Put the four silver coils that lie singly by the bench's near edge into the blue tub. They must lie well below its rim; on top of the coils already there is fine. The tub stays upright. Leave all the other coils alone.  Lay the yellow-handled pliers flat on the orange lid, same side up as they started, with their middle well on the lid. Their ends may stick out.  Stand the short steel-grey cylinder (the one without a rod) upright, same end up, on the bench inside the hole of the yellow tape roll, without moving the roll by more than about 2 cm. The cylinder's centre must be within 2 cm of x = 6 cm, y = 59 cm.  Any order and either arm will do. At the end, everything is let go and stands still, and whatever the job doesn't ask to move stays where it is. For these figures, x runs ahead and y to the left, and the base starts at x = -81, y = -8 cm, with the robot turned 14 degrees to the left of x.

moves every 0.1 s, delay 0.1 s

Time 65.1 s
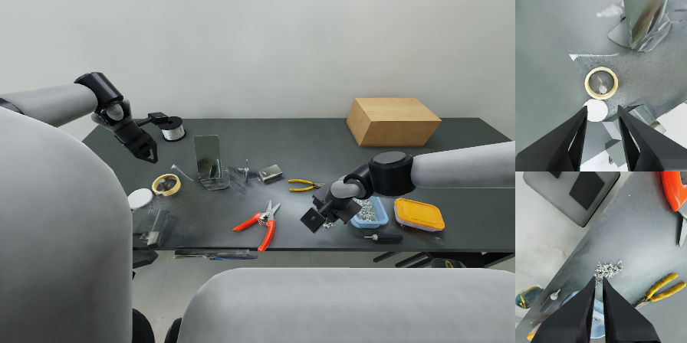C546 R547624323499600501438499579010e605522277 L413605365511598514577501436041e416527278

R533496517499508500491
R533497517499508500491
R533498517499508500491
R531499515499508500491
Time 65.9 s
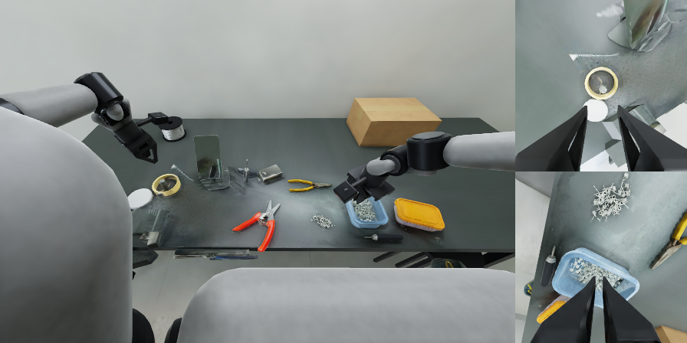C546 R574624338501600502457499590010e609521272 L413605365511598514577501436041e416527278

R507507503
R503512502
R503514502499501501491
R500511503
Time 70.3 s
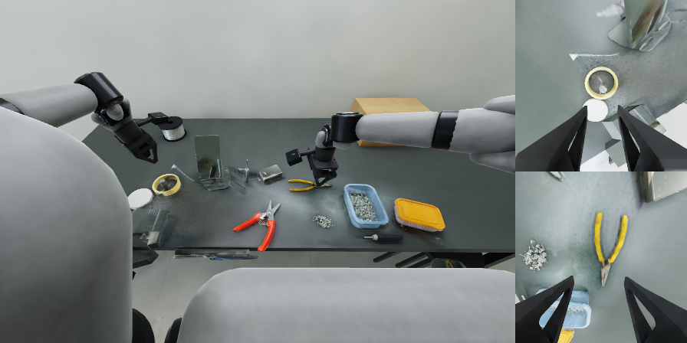C546 R546624363501600503495497600070e591535297 L413605365511598514577501436041e416527278

R483504505498503500500
R492503502
R497504502
R499507501
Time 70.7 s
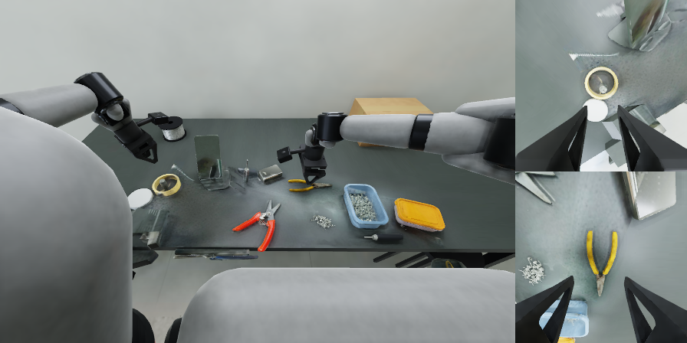C546 R540625365500600502498498600070e587539300 L413605365511598514577501436041e416527278

R499508501
R497507500
R498504501
R500505501
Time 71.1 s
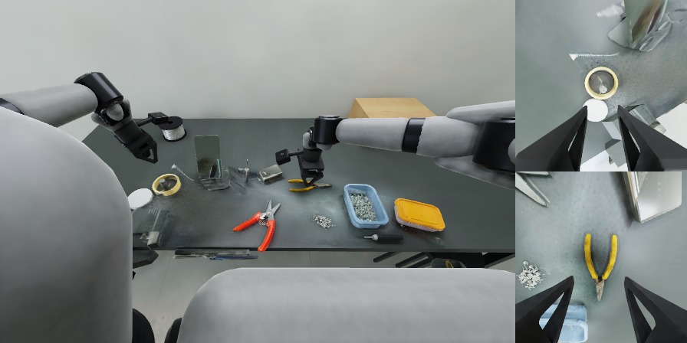C546 R539628365500600501499499600070e585541301 L413605365511598514577501436041e416527278

R502506501
R502506500
R502503500
hold
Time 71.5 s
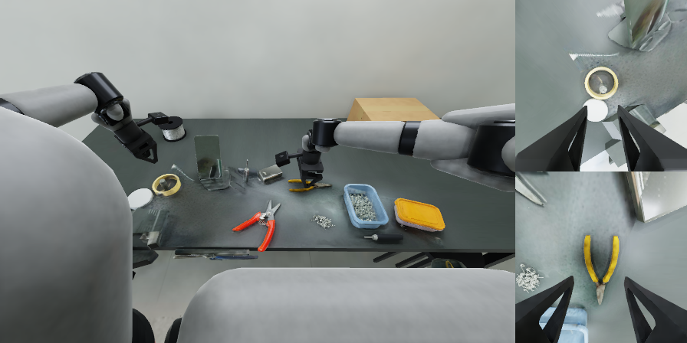C546 R539630365501600500499500600070e585542301 L413605365511598514577501436041e416527278

R501499502
R501499501
R501499501
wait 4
R502509501
R504519502
R503522500
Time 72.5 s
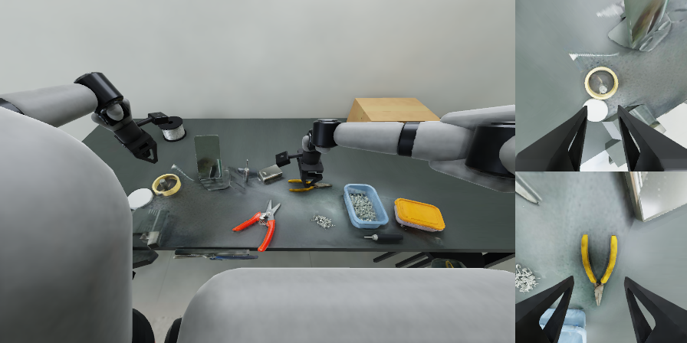C546 R540632366501600501499499600070e584543302 L413605365511598514577501436041e416527278

R499518498
R497511499
R497508500
R498504500500500501460
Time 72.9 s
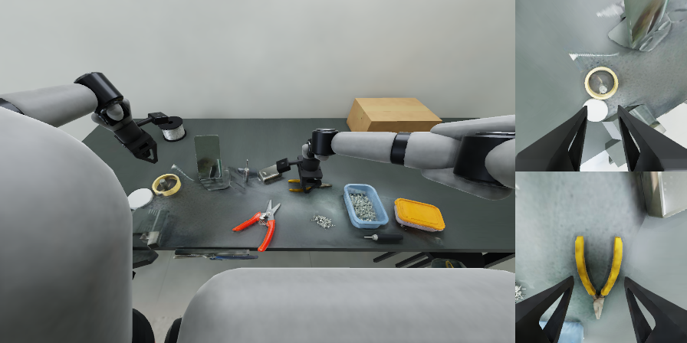C546 R540639366501600500500500600070e583547302 L413605365511598514577501436041e416527278

R498501500500500501460
R499499500500500500460
R499499500500500500460
R499499500500500500460
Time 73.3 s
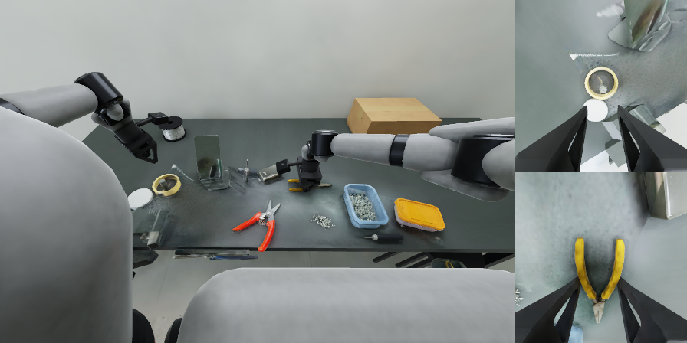C546 R540640366500600500500500600051e583548302 L413605365511598514577501436041e416527278

R499499500500500500460
R499488500
R500477500
R501459498
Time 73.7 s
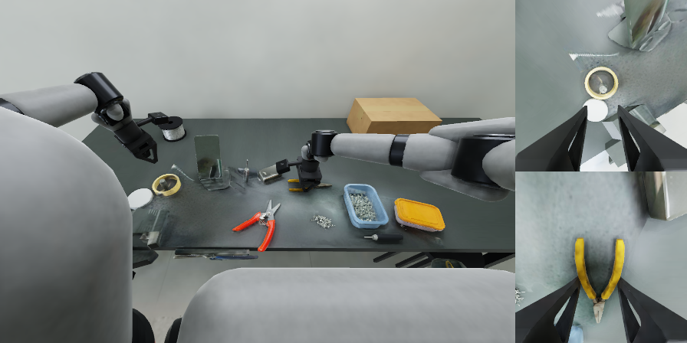C546 R539639366500600501499499600051e583547302 L413605365511598514577501436041e416527278

R507446498
R521458494500503499490
R532477489500505499490
R539488484499505499490
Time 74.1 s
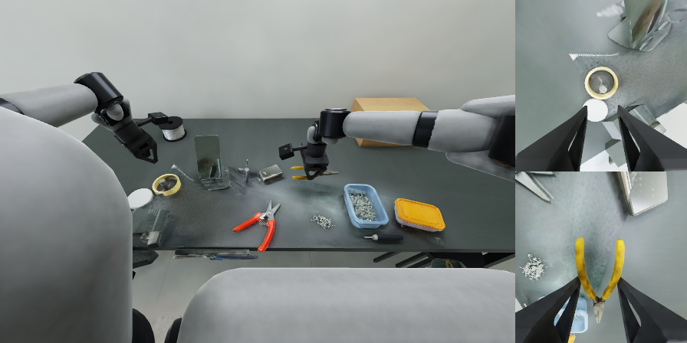C546 R542622365500600502500498600051e588537299 L413605365511598514577501436041e416527278

R526494489499503499490
R524496490500503500490
R526496489500503501490
R536497485500504500490
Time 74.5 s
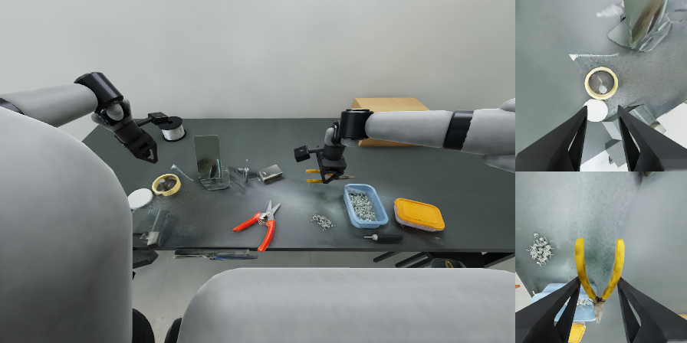C546 R553622360500600500505500600051e596534293 L413605365511598514577501436041e416527278

R530499490500504499490
R525500487499503500490
R525500485499502501490
R534500482499504500490
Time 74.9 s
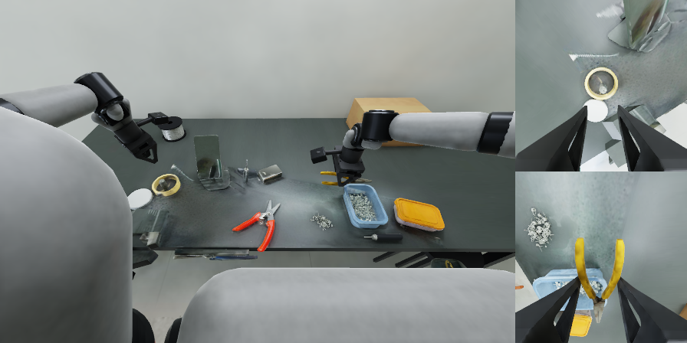C546 R565621356500600501510499600051e602531287 L413605365511598514577501436041e416527278

R529500488500504500490
R525499488500503500490
R526500485499502501490
R532500482499504501490
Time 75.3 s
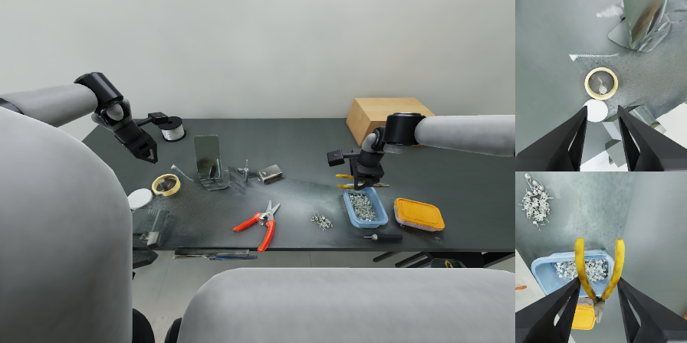C546 R576621352501600501514499599051e606528281 L413605365511598514577501436041e416527278

R528500487500504500490
R525500486499503500490
R525500485499502501490
R533500482499504500490
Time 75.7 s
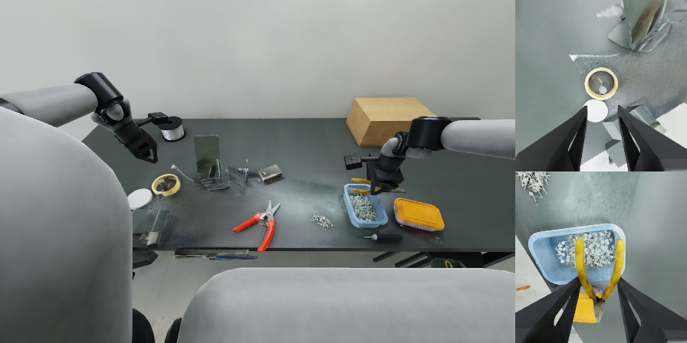C546 R587621347500600501518499598051e610525274 L413605365511598514577501436041e416527278

R528500486500504499490
R525500487500504500490
R527500486500503501490
R535500483499504501490
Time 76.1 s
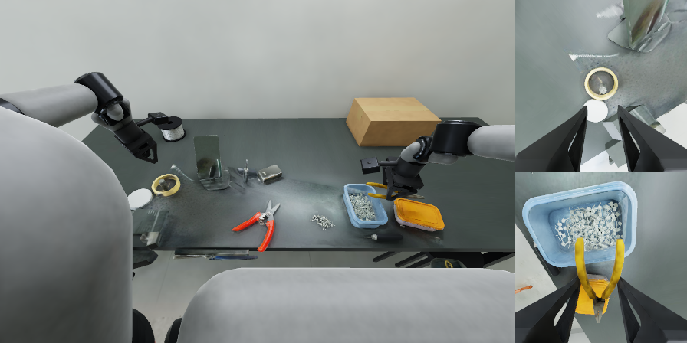C546 R597621343501600502521498598051e612522269 L413605365511598514577501436041e416527278

R529500487499504500490
R524505488499503500490
R519509489
R520510489
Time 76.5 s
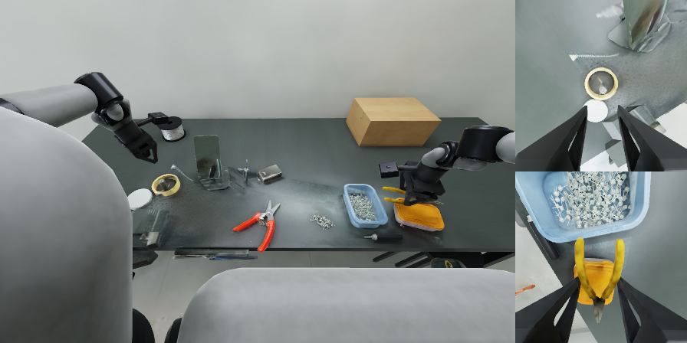C546 R608622338500600501525499597051e613521264 L413605365511598514577501436041e416527278

R521507490
R512508494
R505509496
R502509497
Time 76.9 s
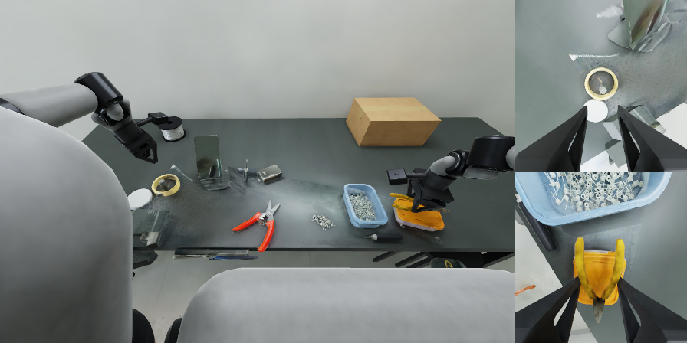C546 R614626335500600500526500597051e614522263 L413605365511598514577501436041e416527278

R502508498
R501507499e503506499
R501506499e503506499
R500507497
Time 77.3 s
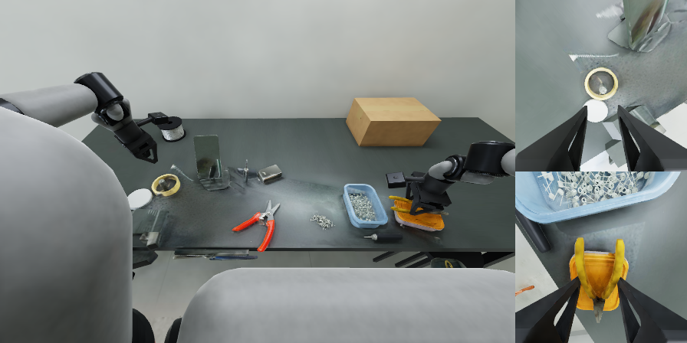C546 R614629336500600501525499597051e615524264 L413605365511598514577501436041e416527278

R502506496
R501503498
R502501499
hold
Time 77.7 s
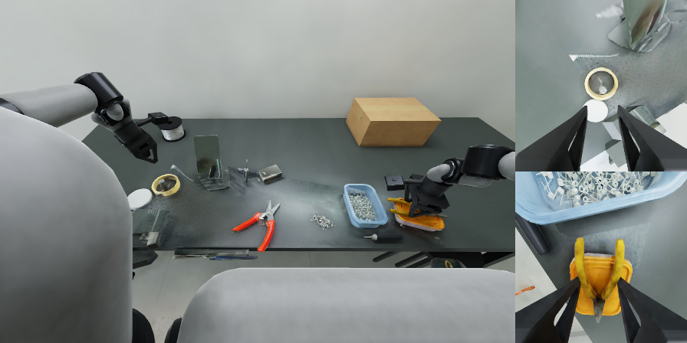C546 R614631335499600500526500597051e615525264 L413605365511598514577501436041e416527278

hold
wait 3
R501499500500500499518
R500499500500500500518
R500499500500500500517
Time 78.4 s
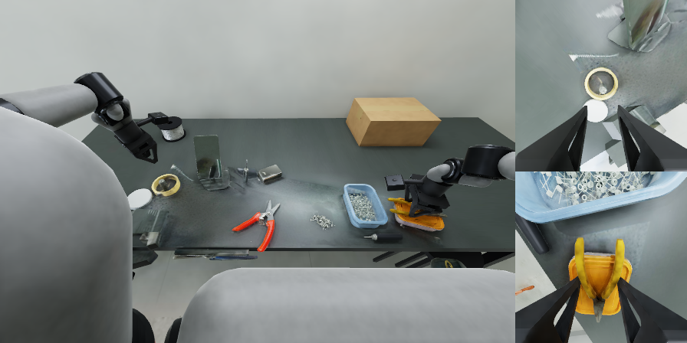C546 R614631335500600500526500597058e615525264 L413605365511598514577501436041e416527278

hold
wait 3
R499491499
R499482500
R499468500
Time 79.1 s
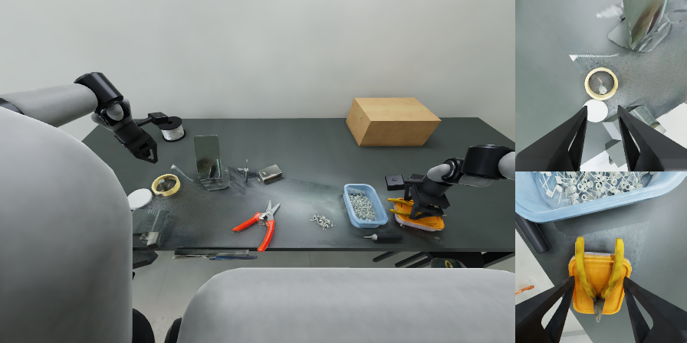C546 R614630335500600501525499597067e615524263 L413605365511598514577501436041e416527278

R501459499
R500452498
R500449497
R500467498
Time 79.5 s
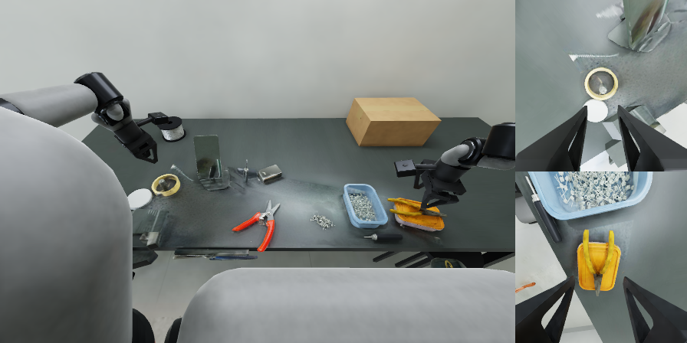C546 R614614335501600501525499597067e614517259 L413605365511598514577501436041e416527278

R500487499
R498500496
R497501496
R497501496
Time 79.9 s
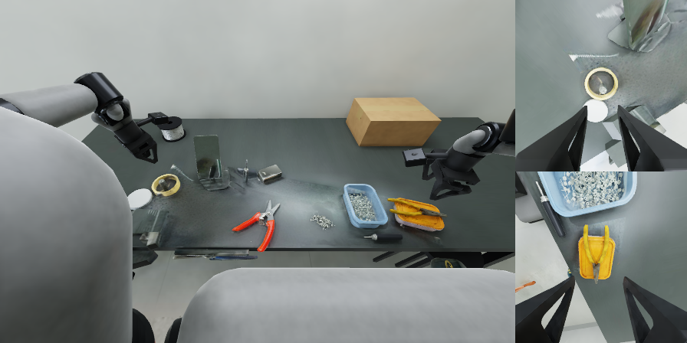C546 R616608336502600503525497597067e614514256 L413605365511598514577501436041e416527278

R497502496
R497501497
R498501498
hold
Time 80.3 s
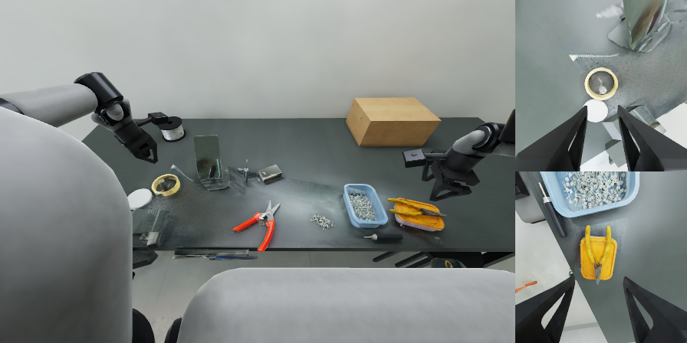C546 R615608335501600501526498597067e614514256 L413605365511598514577501436041e416527278

hold
hold
hold
hold
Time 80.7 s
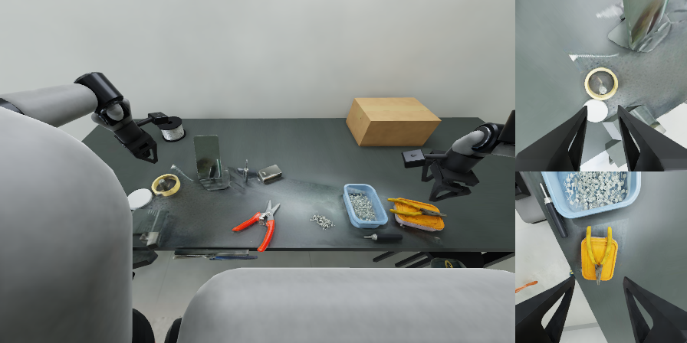C546 R615608335501600501526499597067e614514256 L413605365511598514577501436041e416527278

hold
hold
hold
hold
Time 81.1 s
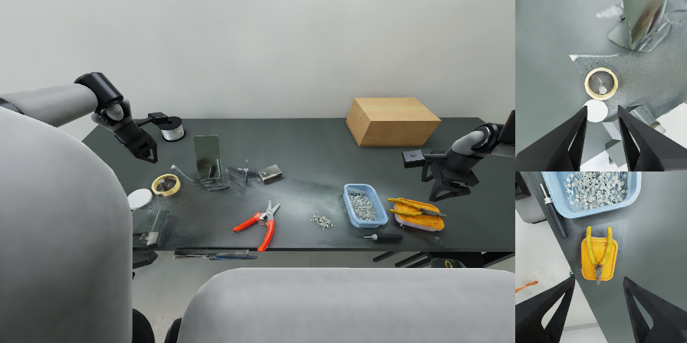C546 R615608335501600501525499597067e614514256 L413605365511598514577501436041e416527278

hold
hold
hold
hold
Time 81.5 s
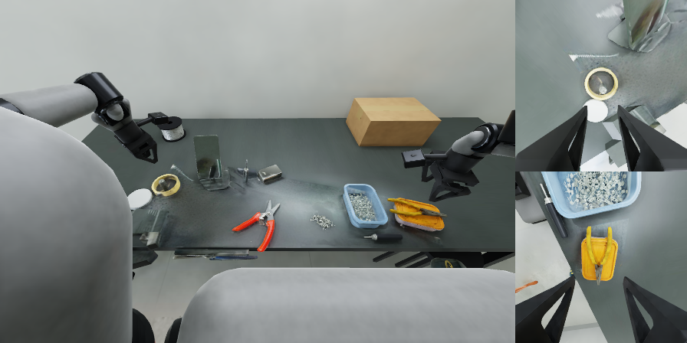C546 R615608335501600501525499597067e614514256 L413605365511598514577501436041e416527278

done
